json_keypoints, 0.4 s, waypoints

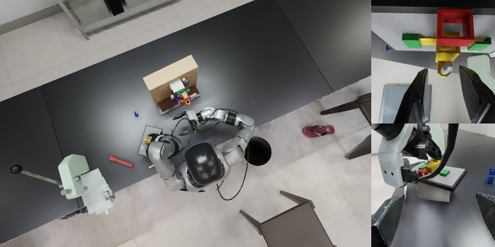R 237 24 130, 5 99 -12, 99 -7 -12, 82. L 236 181 127, 45 56 -70, -79 61 -2, 33. Camera 17 69 1189, 20 -8 -98, -41 -91 -1
{"right": {"points": [230.7, -94.7, 144.3, 186.5, 27.6, 136.2, 287.1, 21.0, 124.0]}, "left": {"points": [182.0, 114.2, 210.3, 214.9, 197.3, 126.0, 256.6, 165.4, 127.2]}}

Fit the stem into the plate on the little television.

{"right": {"points": [230.7, -94.7, 144.2, 186.4, 27.6, 136.1, 287.1, 21.1, 123.9]}, "left": {"points": [220.1, 170.8, 290.7, 230.7, 222.5, 179.7, 270.6, 187.8, 180.0]}}
